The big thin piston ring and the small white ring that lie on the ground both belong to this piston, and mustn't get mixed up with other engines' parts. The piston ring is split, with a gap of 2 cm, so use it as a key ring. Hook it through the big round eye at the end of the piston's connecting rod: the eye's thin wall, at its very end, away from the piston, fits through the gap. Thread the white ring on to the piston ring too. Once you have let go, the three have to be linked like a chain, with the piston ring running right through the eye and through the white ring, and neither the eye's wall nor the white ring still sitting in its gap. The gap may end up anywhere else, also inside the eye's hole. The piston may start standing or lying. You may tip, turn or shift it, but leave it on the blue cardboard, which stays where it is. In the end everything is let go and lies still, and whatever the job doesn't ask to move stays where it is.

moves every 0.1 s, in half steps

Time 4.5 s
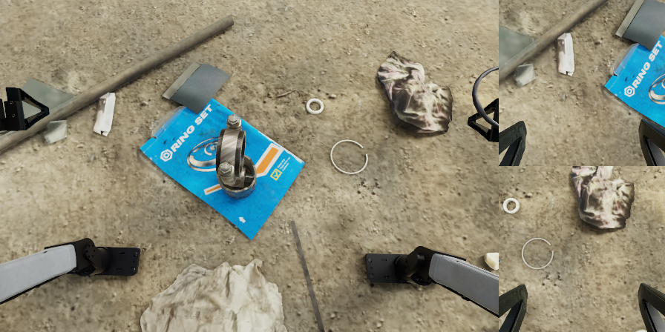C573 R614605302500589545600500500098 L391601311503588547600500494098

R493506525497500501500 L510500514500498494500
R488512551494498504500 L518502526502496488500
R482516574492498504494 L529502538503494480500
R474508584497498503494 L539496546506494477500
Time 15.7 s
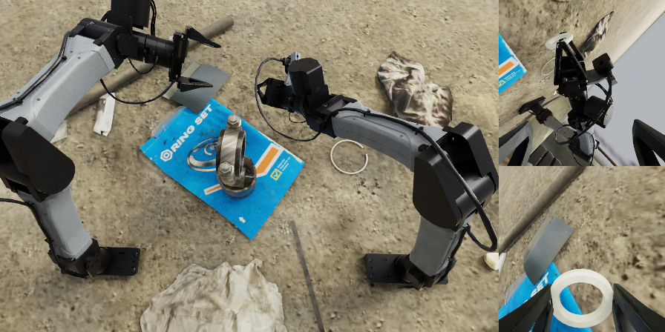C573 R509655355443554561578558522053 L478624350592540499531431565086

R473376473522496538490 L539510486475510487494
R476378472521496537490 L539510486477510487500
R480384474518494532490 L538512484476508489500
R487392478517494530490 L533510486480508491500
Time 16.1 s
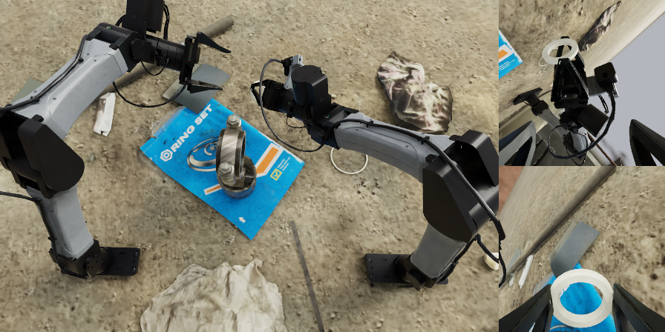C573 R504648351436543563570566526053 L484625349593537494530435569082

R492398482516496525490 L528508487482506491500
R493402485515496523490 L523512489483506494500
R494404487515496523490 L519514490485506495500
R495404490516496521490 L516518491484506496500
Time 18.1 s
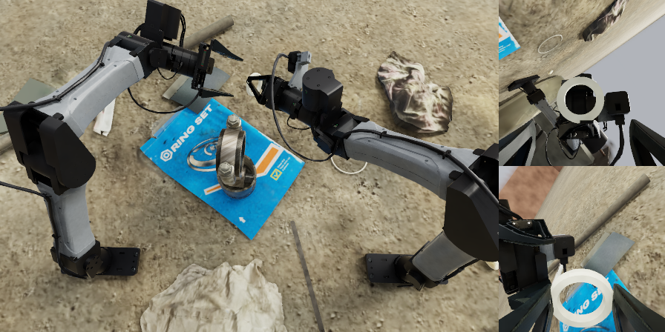C573 R501633345427525564557574536053 L491629346594531486530443576082

R501494504 L499490502
R499494504 L500494500
R499494504 L500496500
R499494504
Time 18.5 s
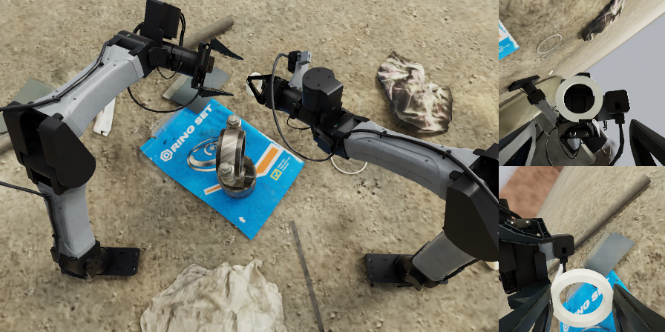C573 R501632345427525564557574536053 L491629346594531486531442575082

R499496502
hold
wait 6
L513502498
L525506494
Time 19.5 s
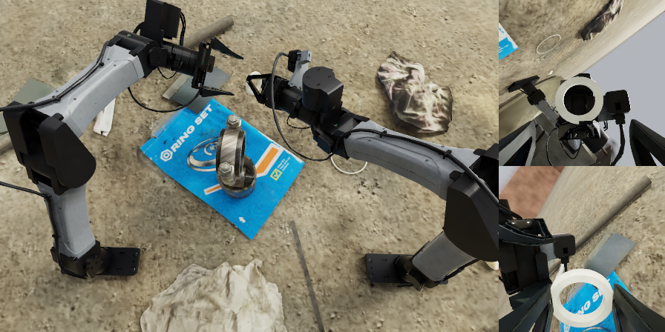C573 R501632346427525564557574536053 L492628346594530486530440574082

L535512491
L533520491492496504500
L525528494489494507500
L516534497487494508500
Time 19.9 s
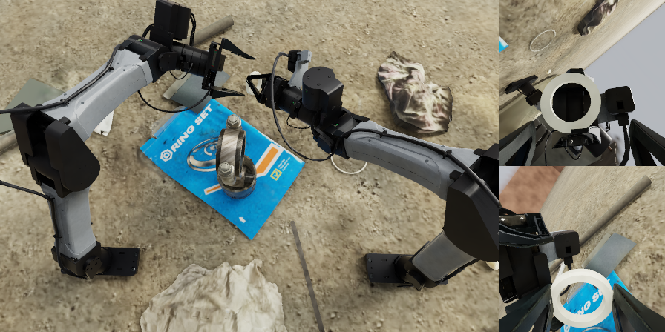C573 R501632346427524564557574536053 L498626345595529485530437572082

L508534501488494509500
L510536502491494507500
L512536502491494507500
L515540501489494507500
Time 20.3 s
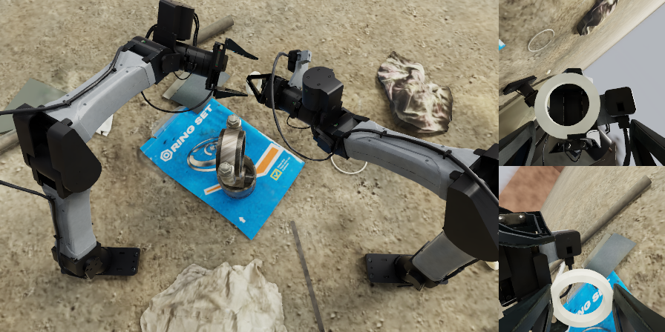C573 R501632346427524564557574536053 L500626344595529486530437572082

L515542501488494509500
L508544503487494508500
L503544503488496509500
L500544506488496509460
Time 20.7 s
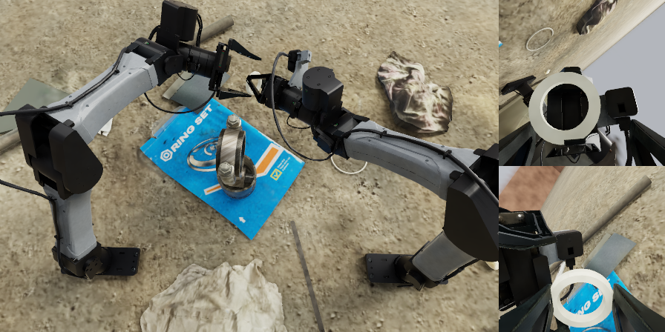C573 R501632346427524564557574536053 L501626343595529485530438572072

L500544506489496507460
R499504497 L499540508492496505460
R496510494 L498536510494494506460
R494508494 L497536509494494506460
